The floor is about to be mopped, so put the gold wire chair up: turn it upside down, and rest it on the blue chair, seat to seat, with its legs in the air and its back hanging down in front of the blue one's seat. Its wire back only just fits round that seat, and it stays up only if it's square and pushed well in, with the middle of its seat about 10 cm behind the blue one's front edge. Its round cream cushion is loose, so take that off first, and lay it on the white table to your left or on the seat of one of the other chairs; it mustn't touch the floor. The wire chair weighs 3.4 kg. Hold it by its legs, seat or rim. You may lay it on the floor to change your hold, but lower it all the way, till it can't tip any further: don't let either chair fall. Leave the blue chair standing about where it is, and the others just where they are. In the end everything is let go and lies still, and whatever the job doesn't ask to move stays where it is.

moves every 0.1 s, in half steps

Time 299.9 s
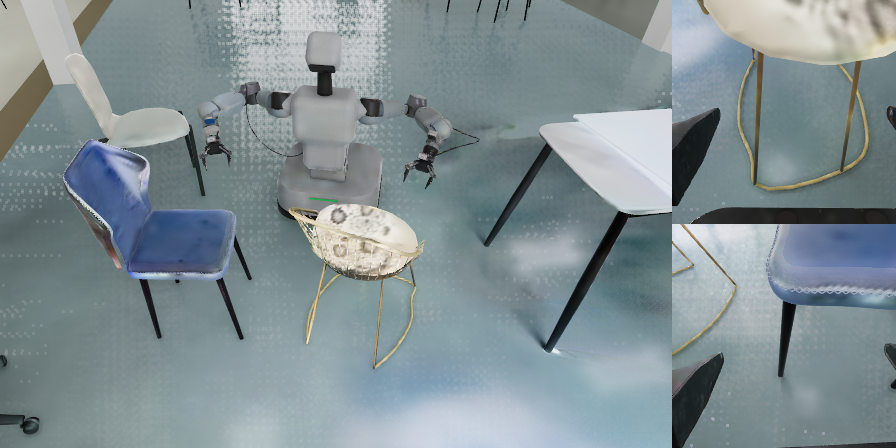C540 R366797698521558421403504476102e391767836 L587795664457556430415500553101e604767805

R517500492496496499460 L498502496503498508460
R536500481492494497460 L495506493506498515460
R565498468485490496460e500486504 L493512489509496525469e519468488
R584496459479486495468e499484504 L490516485512492531487e525458487
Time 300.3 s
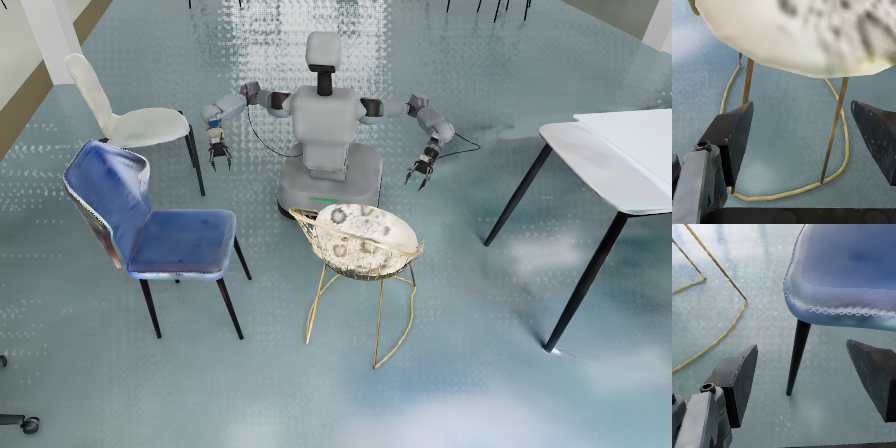C540 R375796693526550418404503471056e391767836 L585795662450552431415486550062e607765803

R592504460481482494480 L495526489516492532500
R592502460481482492490 L492522487516494534500
R591498456481484492500 L494520485514492534500e523472477
R589500457479484493500 L492518483514492533500e523460477
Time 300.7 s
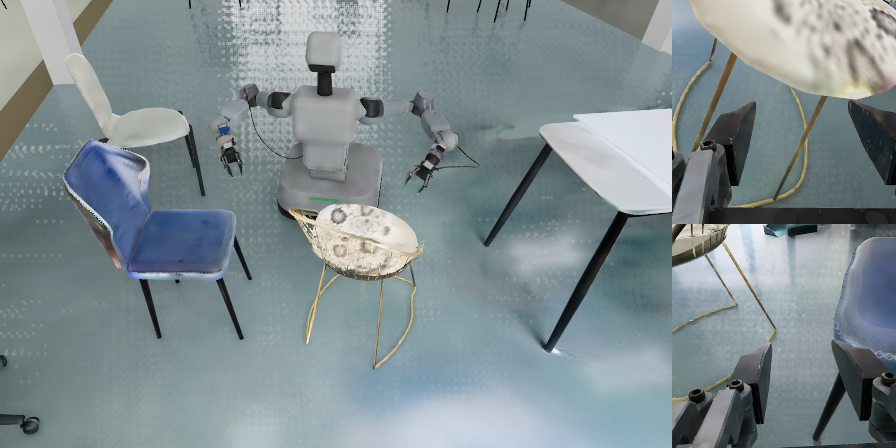C540 R393796684538537415409502460042e390770834 L582798658441545433420460544060e611761798

R591498456479484495500 L495526489516492532500
R589498457481484492500 L492522487514492534500
R594496458479482493500 L492522485514492534500e523470471
R590500459479484495500 L492520485514494533500e528454464
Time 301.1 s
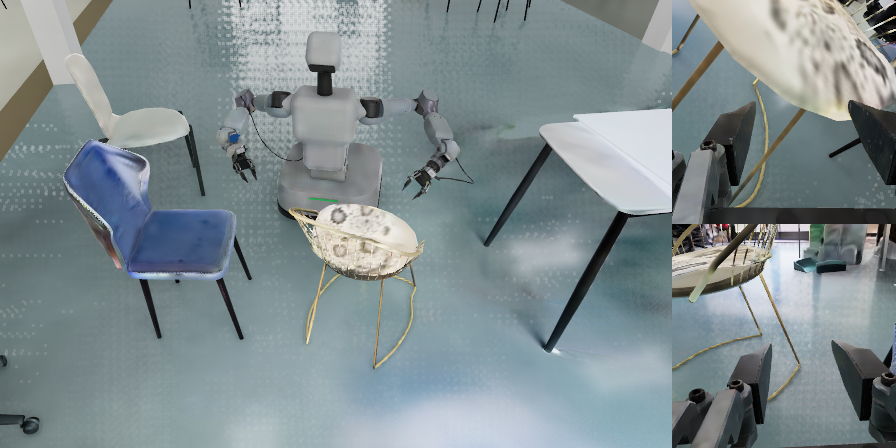C540 R410796675549522416414499449042e384775828 L580801655434535434431436535060e615757793

R590500459481484492500 L493528489518494532500
R592498458479484493500 L495526489516492532500
R588500459479484493500 L492522487514494533500e521474461
R588500459481484492500 L490520485514494534500e525464455
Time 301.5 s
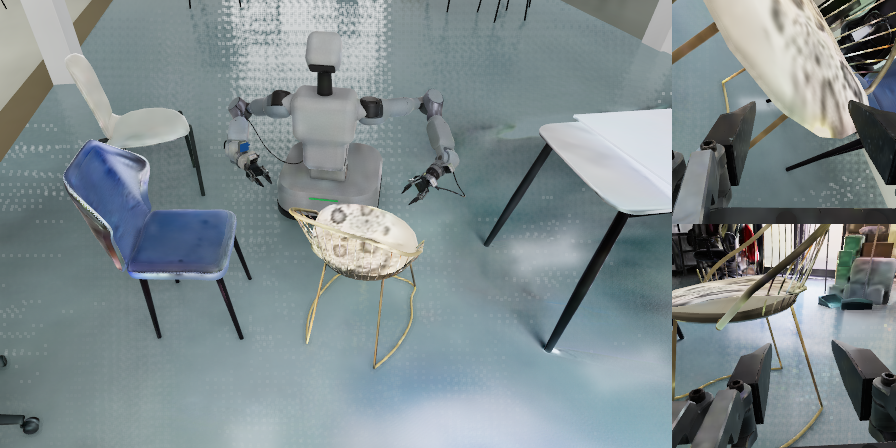C540 R429795667559507420420494441042e377782817 L578804652429524434449418525060e619752786

R585500457481484494500 L490528487516494532500
R587500457481484494500 L493526489516492532500
R587500457479484493500 L492522487514492534500
R585498457479484493500 L490520487514494534500e520480447
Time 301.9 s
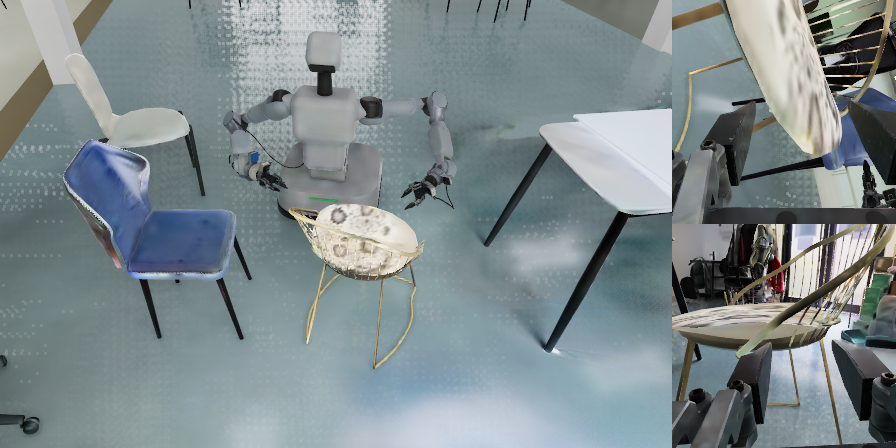C540 R444795660567494426426488434042e372791802 L576807649428514432467407515060e622751779

R572500461483488494500 L490522485514494533500e519476441
R563498468485488494500 L489526489516494530500
R545500476489492495500 L491524491514494529500
R532502482494494497500 L493518493511496525500
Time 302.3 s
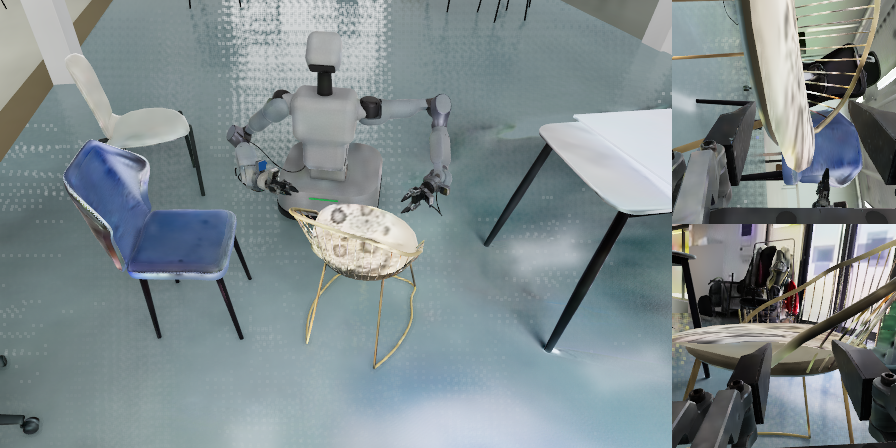C540 R458795653573483433431484429042e377804790 L573810646429503429492400504060e626748768

R517500492 L495514493508498517500
R503500496 L497510494505498511500e506490467
L498506498503498506500e503488479
L498508502
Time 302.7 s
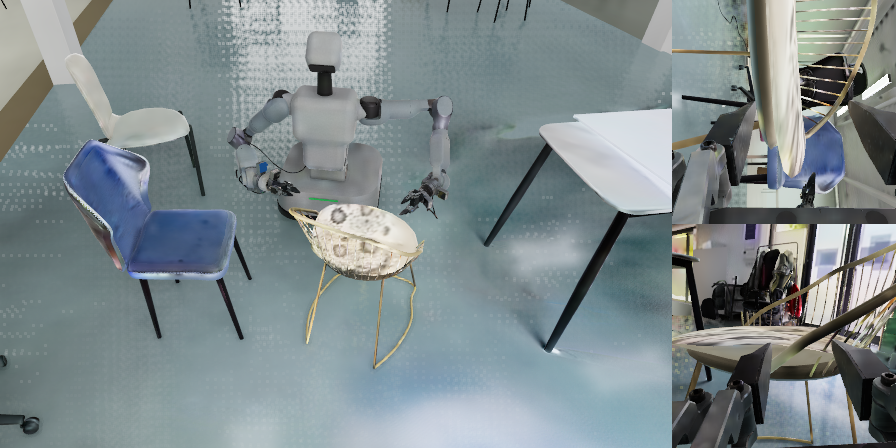C540 R459795652573483434432484429042e378806788 L572812645430500428500400500060e627747762

hold
hold
hold
L483506478
L466512454
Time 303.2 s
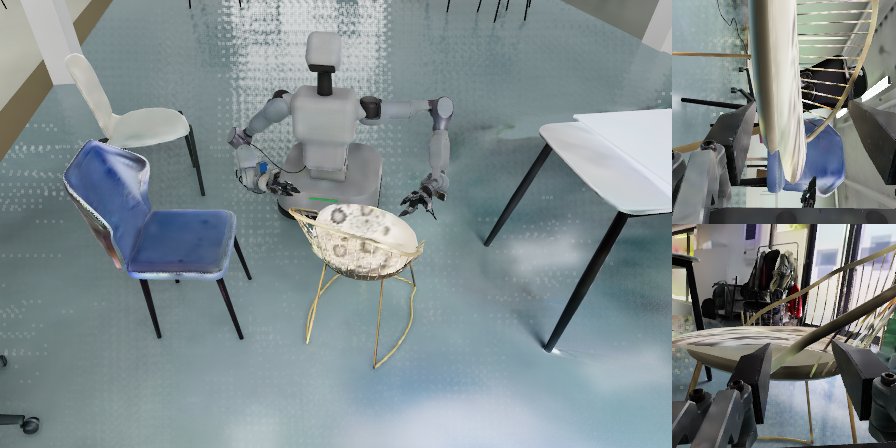C540 R459795652573483434432483429042e378806788 L570813642431500428500400501060e627747759

L451510448
L452506452
L469484474
L487468494
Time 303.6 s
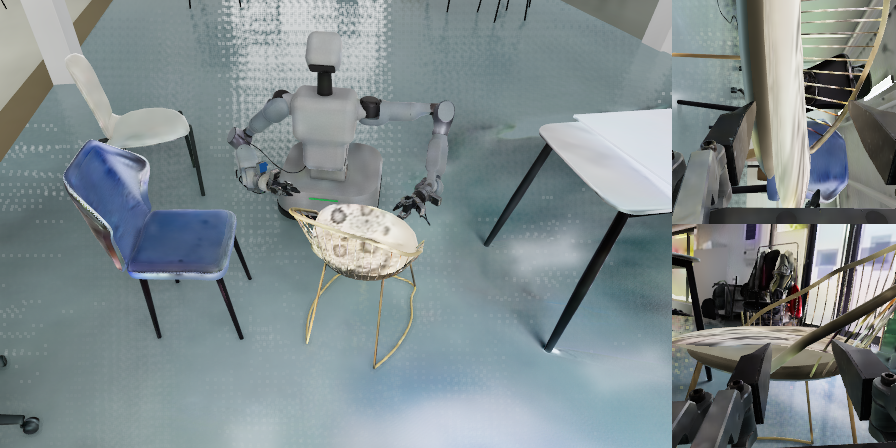C540 R459795652573483434432483429042e378806788 L563812634430501428499400500060e628747751

L500462496
L495466495
L484474484
L479480476
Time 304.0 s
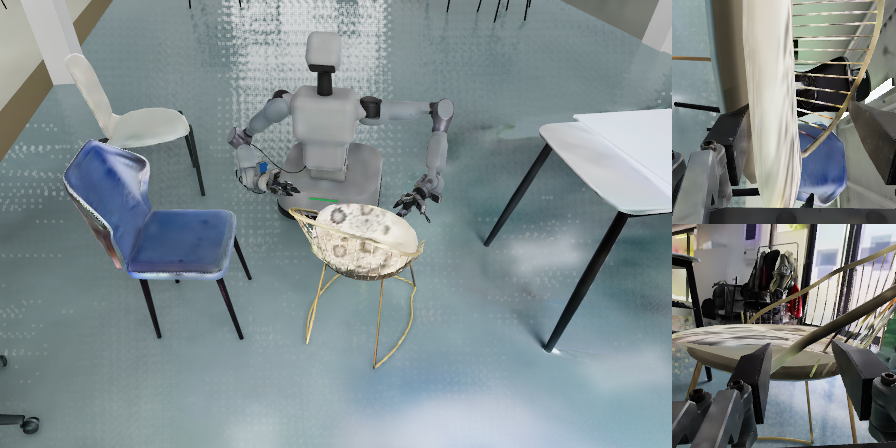C540 R459795652573483434432483429042e378806788 L562808632431501428499400499060e627748754

L475484477
L484488486
L486490488
L486492488
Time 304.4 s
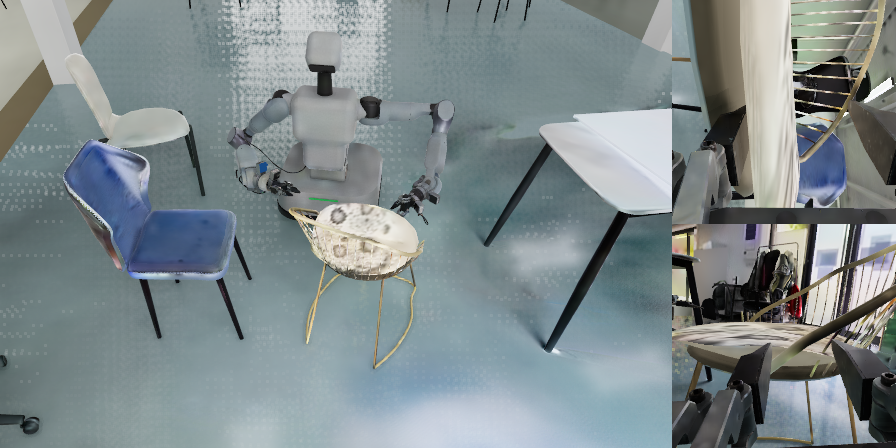C540 R459795652573483434432483429042e378806788 L559807629431501428499400500060e628748751

L484492488
L489492491
L489490491
L489490491
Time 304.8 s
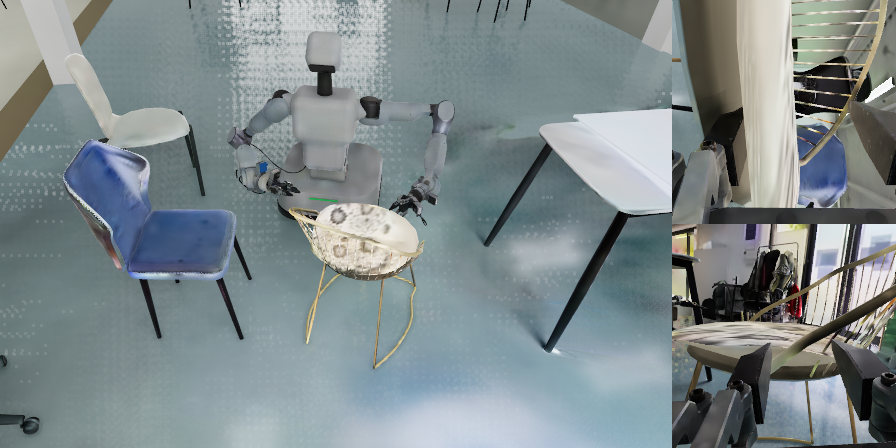C540 R459795652573483434432483429042e378806788 L557807628431501428499400500060e628747749

L489490491
L489492491
L491492493498500502460
L496492497498500500460
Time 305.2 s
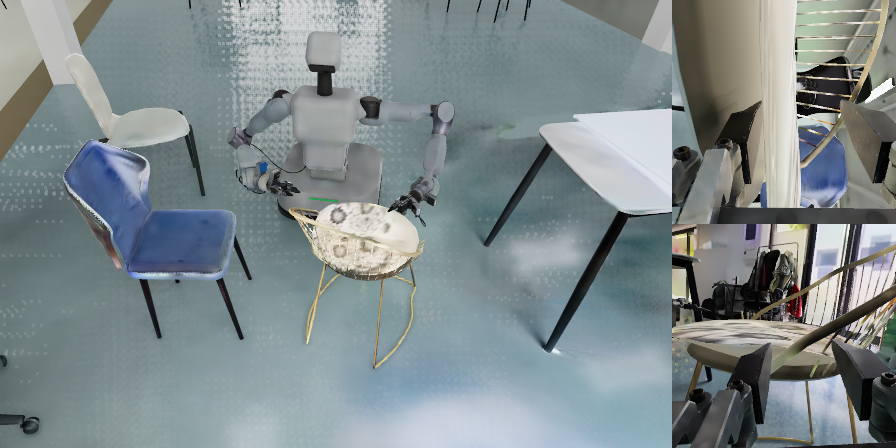C540 R459795652573483434432483429042e378806788 L556807626431501428499400499041e628747747

L498490498498500500460
L498490498498500502468
L498488498498500502480
L498488498498500502484
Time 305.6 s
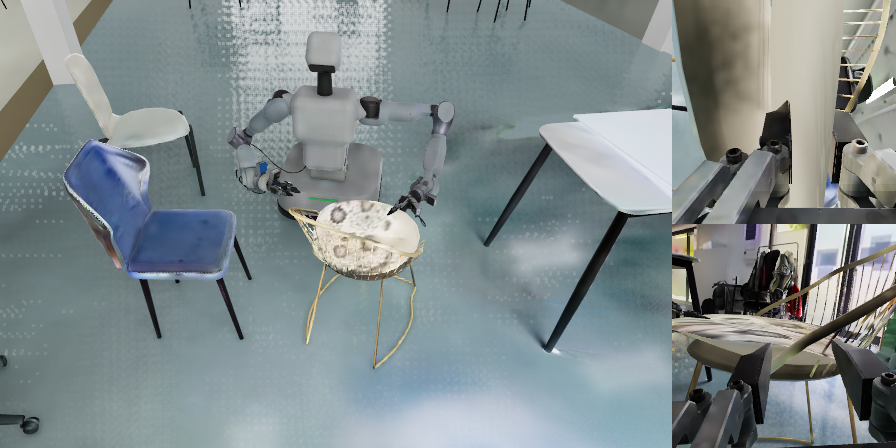C540 R459795652573483434432483429042e378806788 L556808627431501428499400499016e628747747

L498488498498500502485
L498490498498500500485
L500492498
L500494498
L500496498
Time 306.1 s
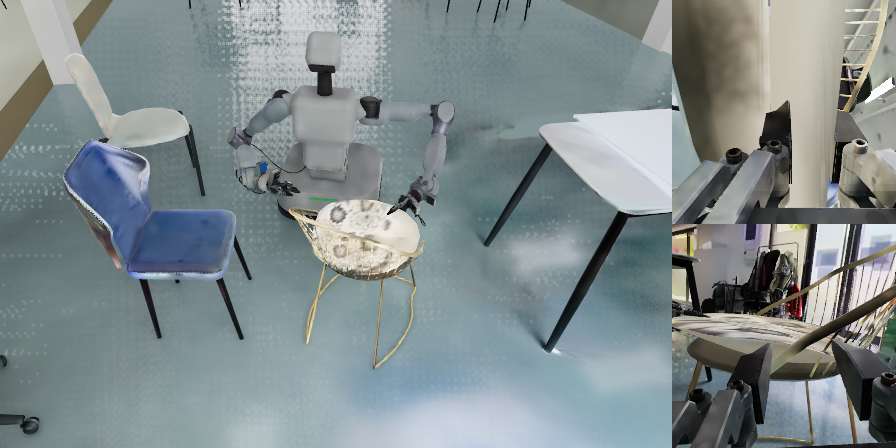C540 R459795652573483434432483429042e378806788 L556807627431501428499400500016e628747748

hold
L502484502496500502490
L505472505497500504490
L509454509493500507490
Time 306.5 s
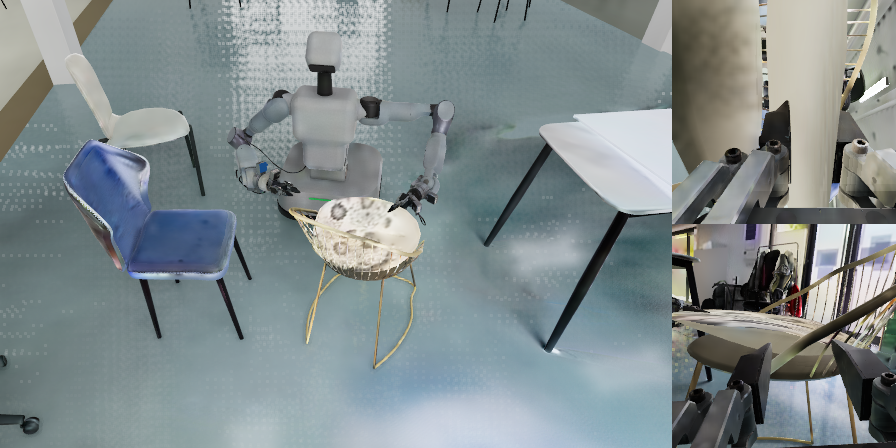C540 R459795652573483434432483429042e378806788 L556803627431498428501400502017e627748751

L511442511491500507490
L518422514489498509490
L522408515487498512490
R502500500504500500500 L531402506487490512490
